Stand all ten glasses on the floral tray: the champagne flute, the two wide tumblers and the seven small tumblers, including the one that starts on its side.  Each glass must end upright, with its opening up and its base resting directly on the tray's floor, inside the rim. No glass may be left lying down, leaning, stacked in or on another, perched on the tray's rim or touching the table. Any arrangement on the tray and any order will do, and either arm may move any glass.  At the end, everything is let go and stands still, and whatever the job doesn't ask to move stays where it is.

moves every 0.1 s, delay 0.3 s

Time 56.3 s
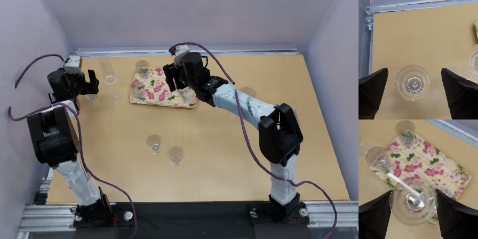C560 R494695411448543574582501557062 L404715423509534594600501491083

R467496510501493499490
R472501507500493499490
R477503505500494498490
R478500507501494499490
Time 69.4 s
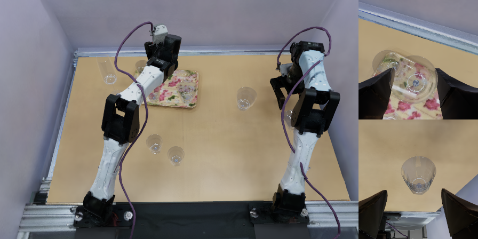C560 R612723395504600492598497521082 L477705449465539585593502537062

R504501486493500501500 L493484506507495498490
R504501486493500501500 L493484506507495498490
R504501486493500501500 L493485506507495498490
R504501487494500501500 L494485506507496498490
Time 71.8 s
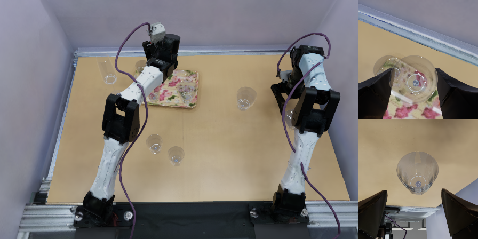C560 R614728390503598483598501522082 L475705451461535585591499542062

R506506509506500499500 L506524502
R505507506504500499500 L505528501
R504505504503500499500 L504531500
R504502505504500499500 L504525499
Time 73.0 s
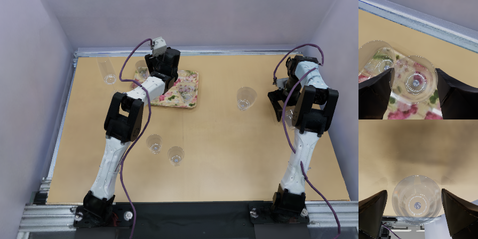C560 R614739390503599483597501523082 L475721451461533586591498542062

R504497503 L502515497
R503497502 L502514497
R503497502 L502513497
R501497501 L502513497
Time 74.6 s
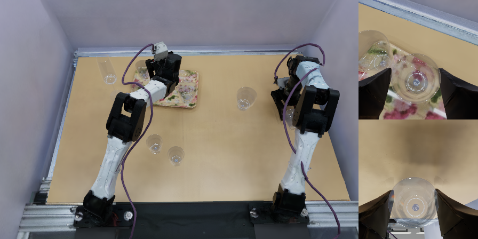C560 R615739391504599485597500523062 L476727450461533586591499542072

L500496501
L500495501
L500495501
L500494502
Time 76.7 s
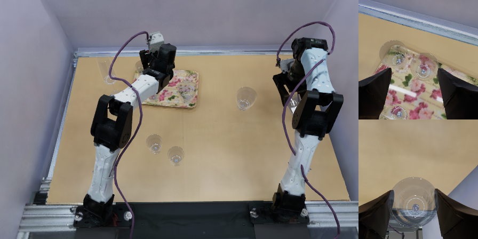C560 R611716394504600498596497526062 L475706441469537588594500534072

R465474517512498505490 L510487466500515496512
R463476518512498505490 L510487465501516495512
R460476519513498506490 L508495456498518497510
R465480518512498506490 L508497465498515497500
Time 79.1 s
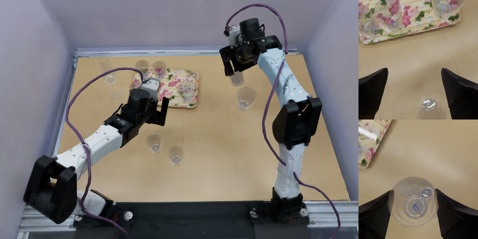C560 R552697420475581553589498546062 L477707381525557578595501469083

R440493535520494514490 L503514470495509501500
R439497535519494514490 L503515472495509501500
R440504535517494514490 L502517474495508501500
R439512534515494513490 L502517476495507501500
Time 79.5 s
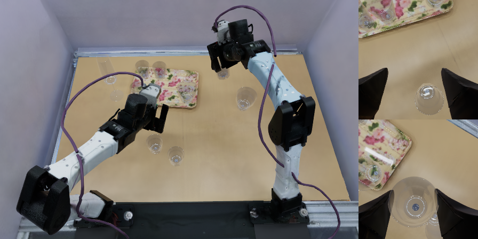C560 R539694426465570563586497550062 L478707375530558575593501462083

R439514532514494513490 L502516476495507501500
R439510531515494513490 L503516477495507501500
R439503532516494514490 L503516477495507501500
R438496533518494515490 L503516478495507500500
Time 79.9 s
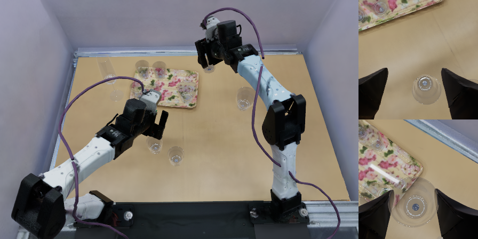C560 R524693433456556570584498554062 L478708369534560572590501457083

R439492533518494515490 L502516478496506500500
R452492525515495513490 L502514482496505500500
R457497521513496512490 L502514485496505500500
R462500517512496511490 L502515488496505500500
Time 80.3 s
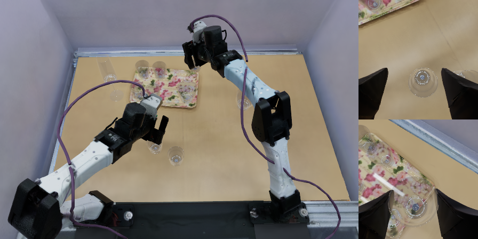C560 R512698439451549572582499557062 L478708365536561570589501453083

R462500518512496511490 L502516489496504500500
R462502516511496510490 L502517489496504500500
R464502513510496509490 L502514490497504500500
R470499510509496508490 L502513491497504500500
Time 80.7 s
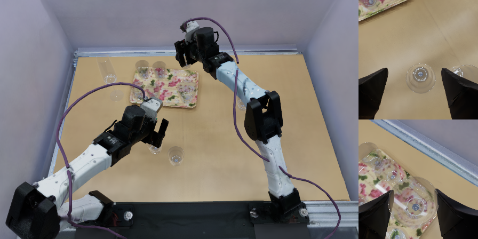C560 R502699444446539574580499559062 L478709362538562569587501451083

R476499508508497508490 L502513491497504500500
R480500507508497507490 L502514491497504500500
R481502506507497507490 L502515490497503500500
R481508505506497507490 L502515490497503500500
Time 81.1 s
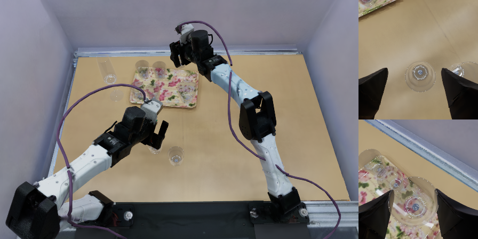C560 R497701446443535575579499561062 L478711361538563568587501450083

R482513504505497506490 L502514491497503499500
R482516503504497506490 L502512492498503499500
R483518502503497505490 L503511493498503499500
R483516501503497505490 L503509494499503499500
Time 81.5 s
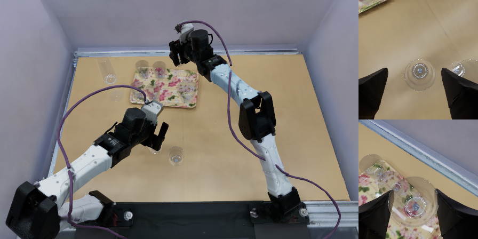C560 R496699447443531576579498561062 L478712361538564567586501449083

R483514501503497505490 L503508495499503498500
R483513501503497505490 L503508495499503498500
R483512501503497505490 L504508495499503498500
R485511501503497504490 L504506496499502498500
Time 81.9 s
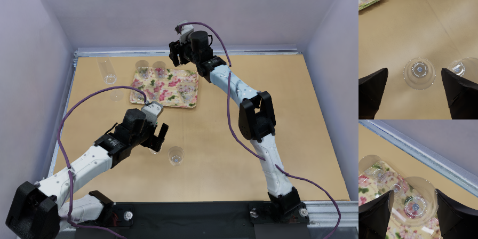C560 R496700448443531576579498561062 L478713360538564566586501449083

R488505501503498503490 L504502498
R493494502504499503490 L502499500
R498485504505500503490
R500483505505500503490
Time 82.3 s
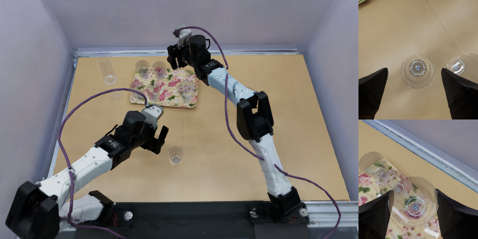C560 R493706447441531574578500562062 L478715359540565564585500447083

R502488503503500501490
R503492502
R503494501
R502495500
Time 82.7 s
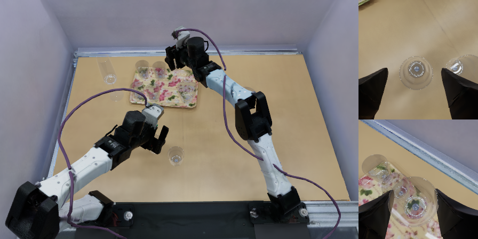C560 R491705448439527575578500563062 L479715359541564565585499447083

R501495500
R501495499
R501495500
R501495500
R501495500
R501495500
R500494500
R500494500
R500495500
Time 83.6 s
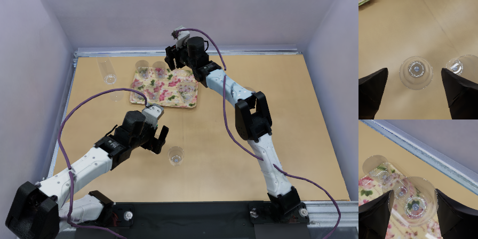C560 R491705448439527574577500563062 L479715359541564565585499447083

R500496500
R500497500
R500497500
R500497500
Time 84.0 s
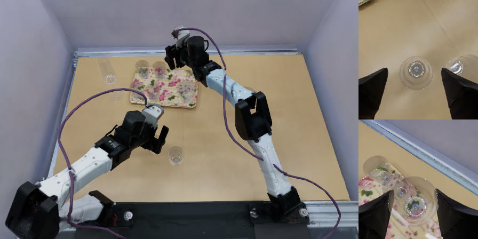C560 R491705448439527574577500563062 L479715359541564565585499447083

R500497500
R500497500
R500497500
R500497500
R500497500
R500497500
R502500501500496501490 L501499502501500500500
R503503502500492501490 L502498503
R503503503500491501490 L503506503
R505503506501492501490 L505515502502500499500
R504515506500495500490 L505526501
R501529503499496499490 L505533501501501500500
R500549502497498499490 L505526504
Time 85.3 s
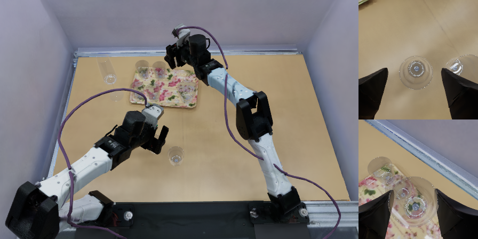C560 R491703447435526571574500567062 L479715359541564565585499447083

R500564502497498499490 L506516507503500499500
R501565502496499498490 L506504508504500498500
R501571502495499498490 L506500508504500498500
R502574503495500498490 L505500506503500498500
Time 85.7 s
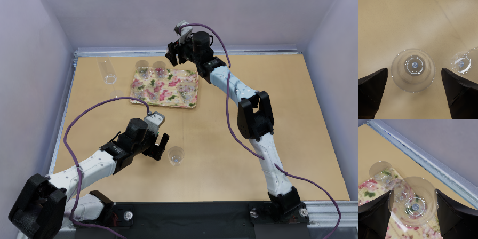C560 R491700448432521570571499570062 L478726356540567562585499447083

R502573502495500498490 L504501505
R503574501494500497490 L503502504
R504566500494500497490 L503501504
R504556500495500497490 L503501503
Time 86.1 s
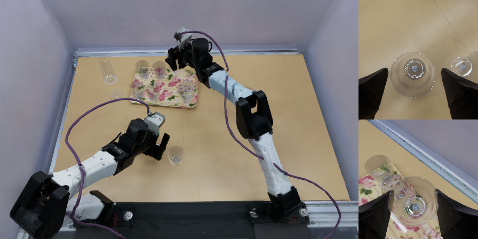C560 R491708449431521569571499571062 L479727357540566564585500447083

R504549499495500498490 L503501503
R504546499495500498490 L503501503
R504547499495500498490 L502501502501501499472
R504548498494500497490 L501500501500501500472
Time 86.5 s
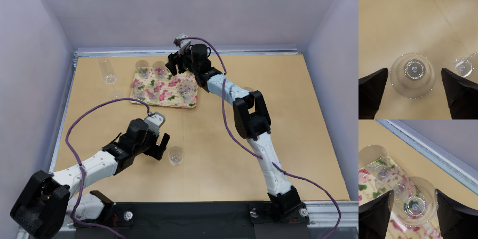C560 R491714449431522569571499571062 L479727358541565564585500447083

R505549498494500497490 L501500500500500500479
R505550498494500497490 L500499500500500500494
R505547498494500497490 L499501499499500501494
R504535499495500498490 L498502498498500501494
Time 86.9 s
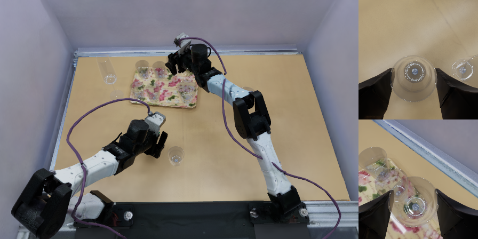C560 R491714449431521569571499571062 L479727358541565565585500447062

R503514501 L498497496497501502504
L497491493496502503500
R501499500499501500514 L498476495497504502500
R501499500499501500509 L499462498498505501500
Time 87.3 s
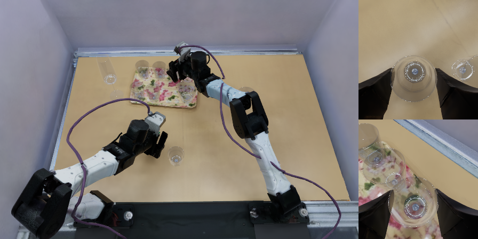C560 R492726448431526568570501571062 L479727358541565565585500447062

R500499500499501500508 L502450502501507499500
R501501500 L505448510502510499500
R501502499498501499500 L504454516501512500500
R501503499 L504459520500514501500
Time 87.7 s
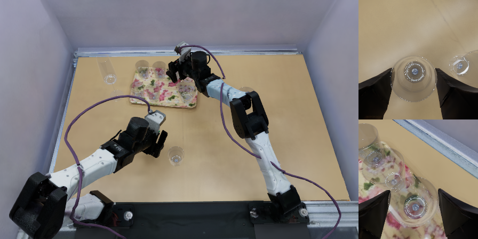C560 R492726448431526568570501571071 L479722358541566562584499446062

R501503499 L504472514499512502500
R501492499 L506480517499514502500
R501481499 L508484523499515502500
R501474499 L508482530499515501500
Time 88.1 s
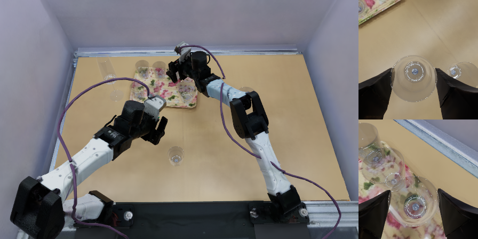C560 R492726448431526568570501571071 L481708364547563562580499440062

R504457499500502500500 L508481532500515500500
R508438500502503502500 L509482528501516500500
R511422500504504503500 L509484526501517500500
R509423502506504504500 L507488516500513500500
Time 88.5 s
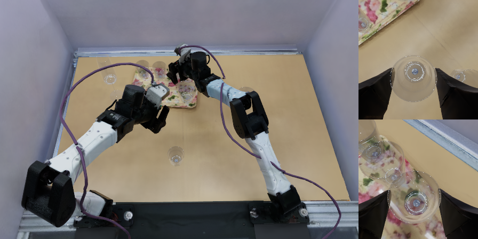C560 R492729447432530567570502571071 L483705373551566556574500433062

R507432502506504504500 L505489509500511499500
R518452494503506502500 L505489509500511499500
R530468487499507501500 L506486517500512499500
R542472482497509501500 L506485525500512499500
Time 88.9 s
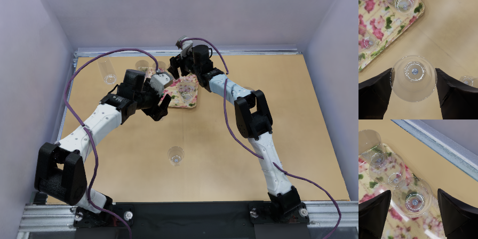C560 R494717447433529568571502570071 L485703382556566551567500426062

R537463489501509502500 L504488519500511499500
R536458492503510503500 L504488515500511499500
R535461490504510504500 L505488514500511499500
R538469483502510503500 L506486518500512499500
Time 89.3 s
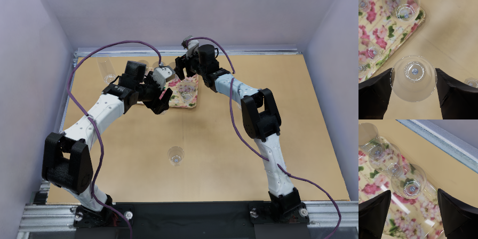C560 R503717443437535569575504566071 L487701389559566547562500421062

R533471487502509503500 L504488515500510499500
R535469490503510503500 L503490512499510499500
R536468490503510503500 L503490510498510499500
R540472485502511503500 L504488512499510498500
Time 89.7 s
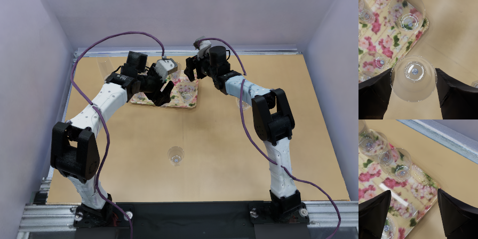C560 R514715438443538573580505560071 L488700396562566543556501417062

R533472488502510503500 L502490509499509498500
R534471489503510503481 L501491507499509498500
R535473488502510503481 L502490509499509498500
R541477483501511503487 L504488513499509498500
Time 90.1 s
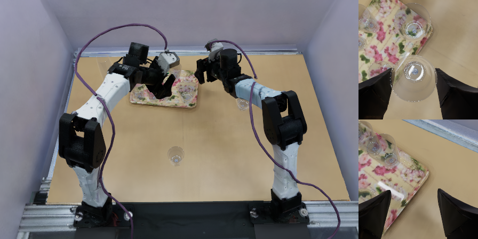C560 R524714434449540576584507553071 L490699401564566540552501415062

R535477487502510503500 L503490509499508498500
R535477487502510503482 L501493505498507498500
R535478486501510503482 L500494502498507498500
R539481482500510502487 L501493504498507498500
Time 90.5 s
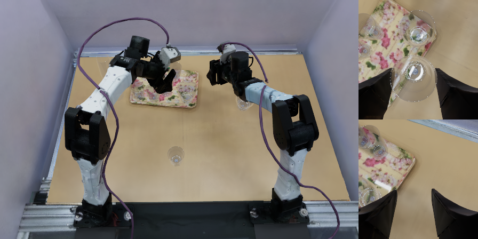C560 R537712429456542579589509544052 L491698407566566537547502412062

R534480486501509502500 L500493503499506498500
R535481485501509502500 L500494504499506498500
R535485483499509502500 L500493504499507498500
R540489479498509502500 L501492508499507497500
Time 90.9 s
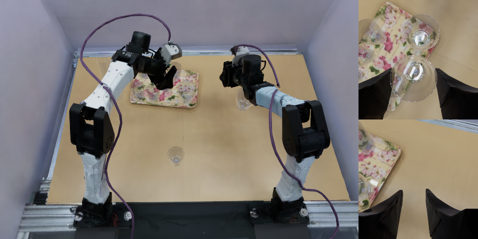C560 R547711426462544582592510537035 L492698410567566535545501411062

R533488483498508502500 L500492505499506497500
R533489483499507502500 L499495501498506498500
R529491483499506502500 L499496498498506498500
R529495482499506502500 L500494499499506497500
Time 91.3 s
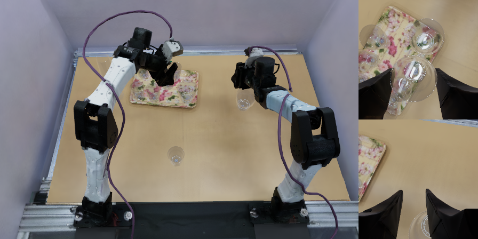C560 R561709422470544585595512527035 L493698414568566533542502409062

R526494484499505502500 L500495498499505497500
R519492486500504502500 L499494497499505497500
R512495488500502502500 L499494497499504497500
R507498489499502502500 L498494497499504497500
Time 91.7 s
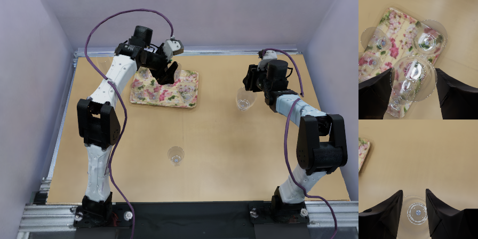C560 R572709418477546586597512519035 L493699416568566531540502408062

R504500491 L498495496499504497500
R503499492 L498495496499504497500
R503499493 L498495496499504497500
R503498494501501502500 L498496497499504497500
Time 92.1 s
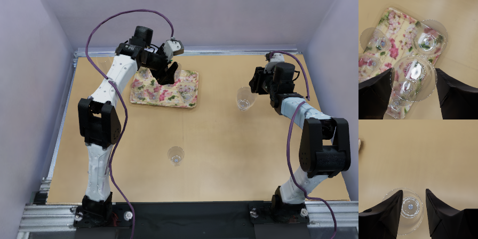C560 R577710416480547586598513516035 L493700416568566530539502408062

R503497495 L498497497499504497500
R501494497502501501500 L498497497499504497500
R500491498503500501500 L498495497499504497500
R498489500503500501500 L499494496499504497500
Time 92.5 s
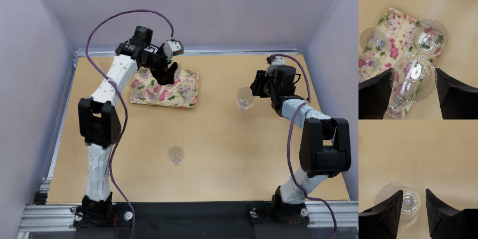C560 R578713414481549585598514514035 L493700416569566530539502408062

R498489500503500501500 L499494496499504497500
R498489500503500501500 L499493496499504497500
R498488500503500501500 L499492496500503498500
R498489500503500501500 L499494497
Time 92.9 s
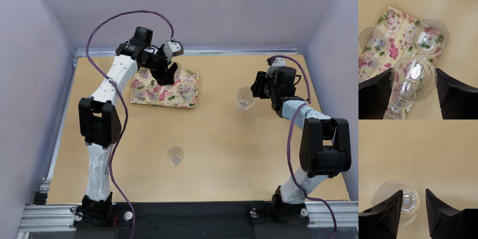C560 R579714413481550585598514514035 L493701416569566529538501408062

R498490500503500501500 L500498496
R499494500 L501498497
L500498499
R499502499 L500498500
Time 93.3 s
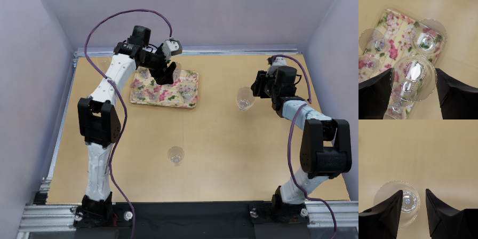C560 R579713413481549585598514514035 L493700416571565528536501407062

R499503499 L500498500
R499502500 L500498500
L500498500
L500498500
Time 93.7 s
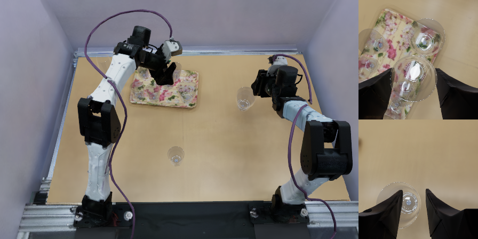C560 R579711413481547586598514514035 L493700415571565527535500406062

L500498500
L500498500
L500498500
L500498500
R500508501501500500500 L501506503502502500500
R500515502 L502513507503504499500
R500524501 L502528506503504499500
R500531500 L501542505501504499500
R499531500 L500547504500503500500
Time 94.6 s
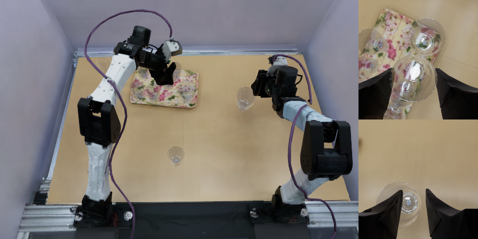C560 R579711413481547586598515514035 L493700415571565527535500406062

R499525500 L500543505
R499519501 L501543507502502499500
R500513501 L500539505
R500512500 L500533505
